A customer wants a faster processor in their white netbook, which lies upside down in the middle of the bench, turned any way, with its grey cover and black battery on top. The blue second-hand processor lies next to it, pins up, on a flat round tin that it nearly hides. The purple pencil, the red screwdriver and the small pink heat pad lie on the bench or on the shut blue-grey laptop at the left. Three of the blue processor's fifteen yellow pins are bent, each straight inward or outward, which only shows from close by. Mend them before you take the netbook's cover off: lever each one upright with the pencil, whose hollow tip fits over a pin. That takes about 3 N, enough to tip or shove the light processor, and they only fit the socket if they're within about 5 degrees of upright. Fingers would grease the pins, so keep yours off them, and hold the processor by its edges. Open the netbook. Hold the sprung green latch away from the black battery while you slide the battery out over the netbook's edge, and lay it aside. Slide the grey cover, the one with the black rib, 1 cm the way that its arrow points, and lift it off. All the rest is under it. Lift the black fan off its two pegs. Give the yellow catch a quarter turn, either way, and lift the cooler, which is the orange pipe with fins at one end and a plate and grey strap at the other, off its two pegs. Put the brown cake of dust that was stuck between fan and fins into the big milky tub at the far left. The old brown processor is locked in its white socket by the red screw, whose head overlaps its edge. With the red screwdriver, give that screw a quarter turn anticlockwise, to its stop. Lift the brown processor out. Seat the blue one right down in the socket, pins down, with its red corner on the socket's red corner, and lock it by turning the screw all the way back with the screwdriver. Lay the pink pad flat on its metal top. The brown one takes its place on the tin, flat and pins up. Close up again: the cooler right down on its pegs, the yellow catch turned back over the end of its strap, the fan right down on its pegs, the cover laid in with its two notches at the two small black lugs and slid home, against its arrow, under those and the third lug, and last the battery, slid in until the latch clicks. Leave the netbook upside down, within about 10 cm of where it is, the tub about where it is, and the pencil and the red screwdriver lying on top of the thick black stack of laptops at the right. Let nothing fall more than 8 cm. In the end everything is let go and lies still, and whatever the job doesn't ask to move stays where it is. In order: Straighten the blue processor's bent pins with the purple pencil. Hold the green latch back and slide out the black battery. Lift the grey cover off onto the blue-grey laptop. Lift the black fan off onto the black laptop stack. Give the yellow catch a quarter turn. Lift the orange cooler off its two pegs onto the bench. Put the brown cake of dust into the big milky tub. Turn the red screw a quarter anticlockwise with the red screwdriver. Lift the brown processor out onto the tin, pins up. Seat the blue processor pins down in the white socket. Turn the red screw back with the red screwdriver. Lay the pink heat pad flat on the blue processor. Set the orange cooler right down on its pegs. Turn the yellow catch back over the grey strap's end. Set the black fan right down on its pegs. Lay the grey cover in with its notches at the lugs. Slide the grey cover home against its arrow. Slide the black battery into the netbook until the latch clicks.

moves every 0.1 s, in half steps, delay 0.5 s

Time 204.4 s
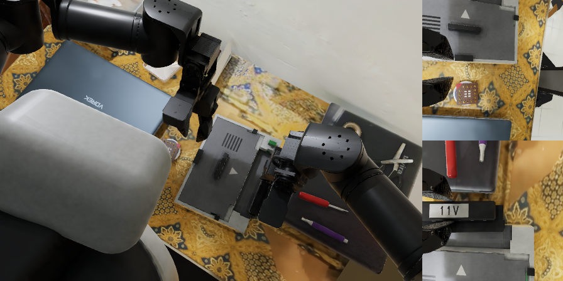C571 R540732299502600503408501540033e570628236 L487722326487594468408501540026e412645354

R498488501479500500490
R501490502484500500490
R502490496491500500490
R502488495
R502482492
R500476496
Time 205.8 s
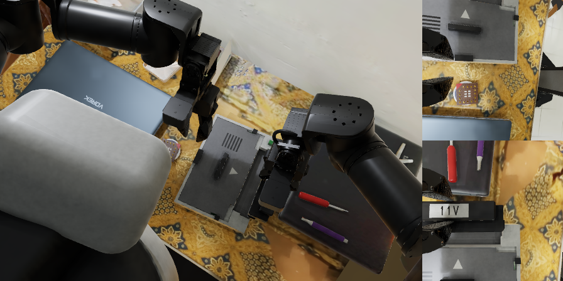C571 R538725298500599486408506539033e568624243 L487722326487594468408501540026e412645354

R498504497
R498504497
hold
hold
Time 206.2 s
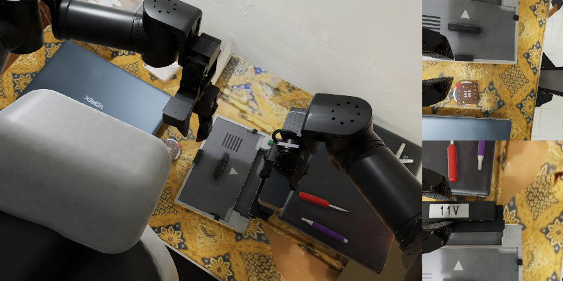C571 R538726297500599486408506539033e568625244 L487722326487594468408501540026e412645354

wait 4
R500504500496500500490
R500506500489502501490
R503510501494502501490
R505512502
R503510501
R504506502
R502508503
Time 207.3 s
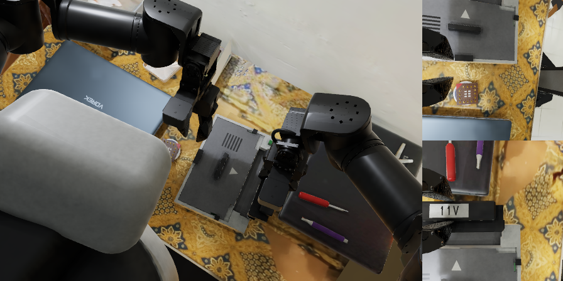C571 R538727297499598482408507539033e568625245 L487722326487594468408501540026e412645354

R502510503
R502514499503500498490
R501516497507500496490
R501518497507500496490
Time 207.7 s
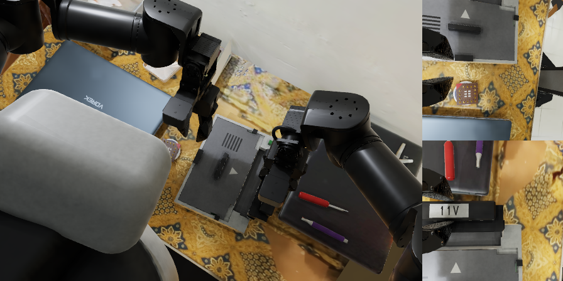C571 R538729298499598482408507540033e567626247 L487722326487594468408501540026e412645354

R498520497
R499520498
R499520498
R495512503
